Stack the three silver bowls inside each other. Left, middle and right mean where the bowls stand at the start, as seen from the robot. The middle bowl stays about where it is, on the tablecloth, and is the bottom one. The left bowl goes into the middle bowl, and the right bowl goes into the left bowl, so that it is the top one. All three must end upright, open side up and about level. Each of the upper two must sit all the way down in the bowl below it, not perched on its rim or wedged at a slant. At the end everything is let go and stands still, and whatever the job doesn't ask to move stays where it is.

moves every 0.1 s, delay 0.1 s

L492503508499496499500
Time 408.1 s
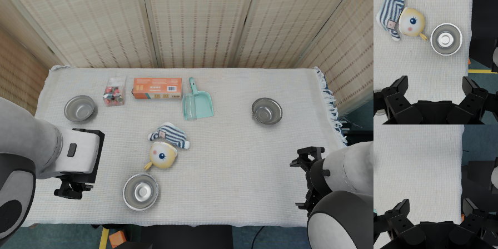C567 R565623259499600501494501400085e559538140 L440620268501600502496502400085e434538147

L483506517498492499500
L471511530496488498493
L466513536496485497493
L461515541495483496490
L459515542495482496495
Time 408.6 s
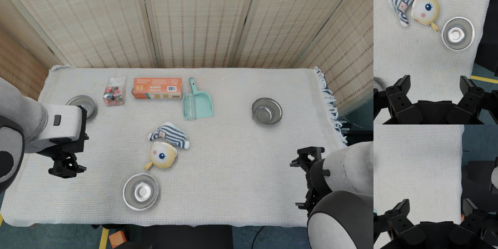C567 R565623259499600501494501400085e559538140 L430624278504600499514498401078e436533162

L459516544495482497491
L460516544495482496495
L461516543495481496489
L459517543494481496494
L460518543494482496490
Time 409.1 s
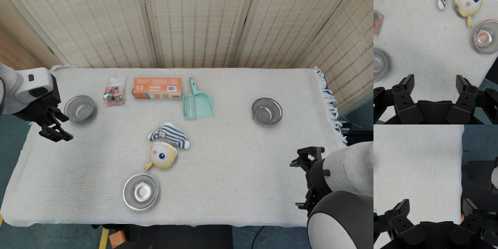C567 R565623259499600501494501400085e559538140 L405634302513599493550487414064e430532198

L460518544494482496495
L460519544495481496491
L461520543495482496494
L462522542495482495491
L461523542494481495495
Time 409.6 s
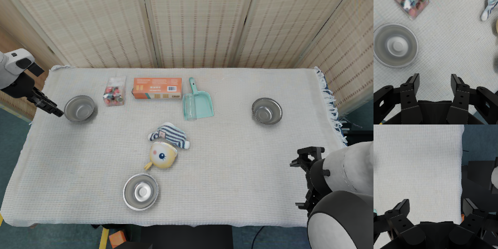C567 R565623259499600501494501400085e559538140 L384645324523597490575475439049e421545229

L462525543494482496494
L463527542495482496500
L469531538495482496500
L471533534495483496500
L482531524497489497500
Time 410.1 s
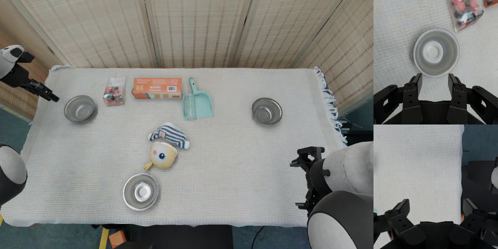C567 R565623259499600501494501400085e559538140 L365661344534594491589465471042e407573250

L491527517498493498500
L499516506499496499500
L501509503
L501503500
hold
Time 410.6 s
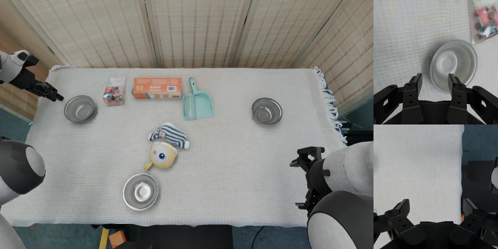C567 R565623259499600501494501400085e559538140 L361672349537593492591462481042e400590255

hold
hold
L501508499
L501516498
L503523497500500500492
L505524498500500500492
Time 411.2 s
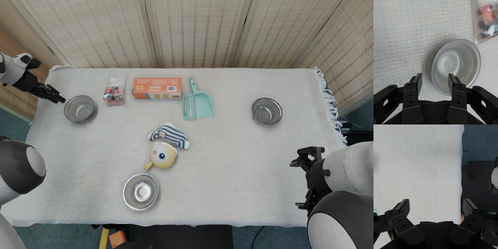C567 R565623259499600501494501400085e559538140 L362676349537593492591462481041e400590255

L506517499500500500489
L505512500500500500494
L502506500500500500486
L501505499500500500490
L501503500500500500475
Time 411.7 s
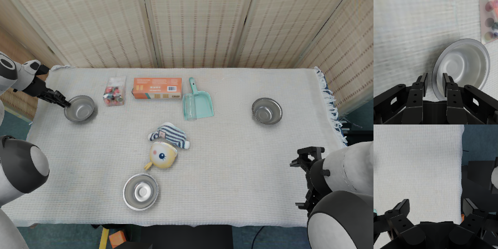C567 R565623259499600501494501400085e559538140 L364683348537593492591462481021e401591256

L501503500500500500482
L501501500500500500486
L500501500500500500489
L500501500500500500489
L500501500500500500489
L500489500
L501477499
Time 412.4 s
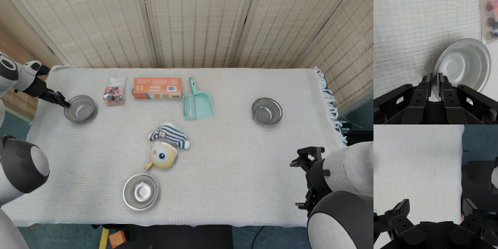C567 R565623259499600501494501400085e559538140 L364683348537593492591462481011e401591256

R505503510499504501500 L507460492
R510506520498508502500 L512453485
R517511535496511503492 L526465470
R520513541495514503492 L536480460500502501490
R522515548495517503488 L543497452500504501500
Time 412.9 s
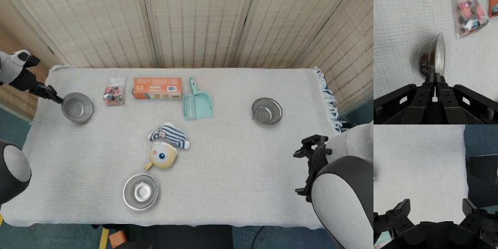C567 R570626268496600497481497402080e560533154 L371665341537592492590462480002e408571249

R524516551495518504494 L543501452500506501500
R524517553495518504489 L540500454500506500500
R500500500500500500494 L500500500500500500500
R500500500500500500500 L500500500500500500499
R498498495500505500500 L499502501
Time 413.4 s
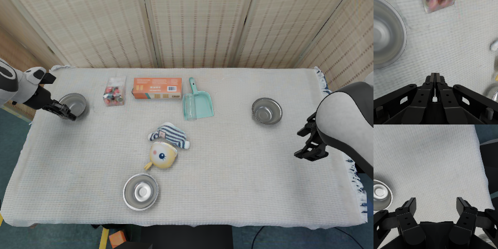C567 R578632285490599493461490409065e563530182 L386664326536593490589462475001e418551237

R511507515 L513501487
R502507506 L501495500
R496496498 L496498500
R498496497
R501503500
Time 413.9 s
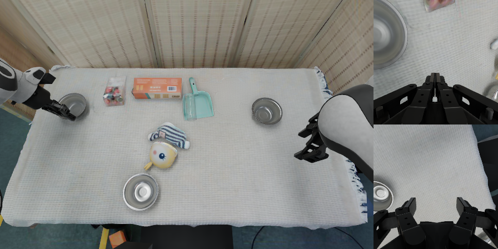C567 R579632286490599493458489410065e563530180 L387665324537592488589461474001e418552238

R501503502
R500499502
hold
hold
hold
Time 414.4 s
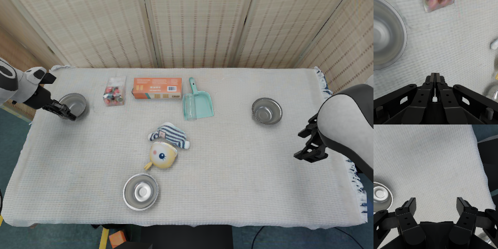C567 R579633287490599493458489410065e563530181 L388664324537592489589462474001e418552238

hold
L490498506500497500514
L480496511500495500500
L466493520500492500513
L460492524500490499500
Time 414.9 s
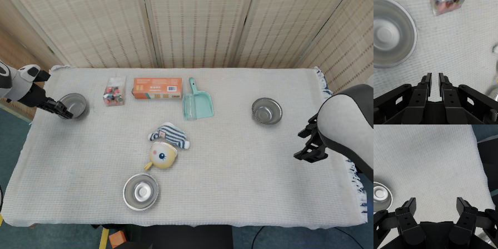C567 R579633287490599493458489410065e563530181 L382663327536593491590463479014e415555240

L453493529500489499514
L450495530500488499513
L451503532500489500521
L455509532500489500512
L470519524500491499512
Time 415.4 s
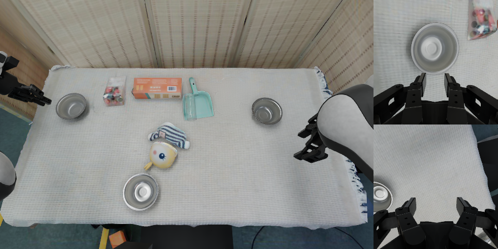C567 R579633287490599493458489410065e563530181 L356662341537593499593463499035e403571248

L482525516500493499500
L495521508500495499500
L501513506
L502504502
hold
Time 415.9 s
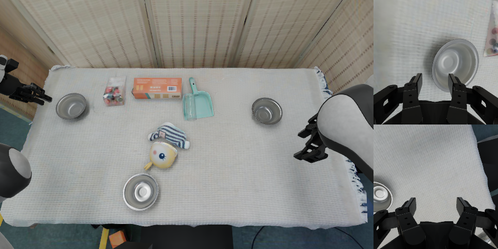C567 R579633287490599493458489410065e563530181 L350671346537593503592462508042e397586252

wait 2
L503509500
L505517500
L508525500500500500492
L509525501500500500492
L508518501501500500489
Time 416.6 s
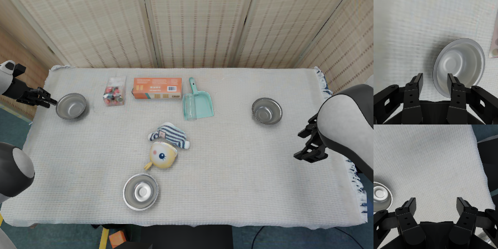C567 R579633287490599493458489410065e563530181 L352679346538593503592462509037e397587252

L505513501501500500494
L503507500500500500486
L502503501500501500490
L501502501500500500475
L501502501500500500482
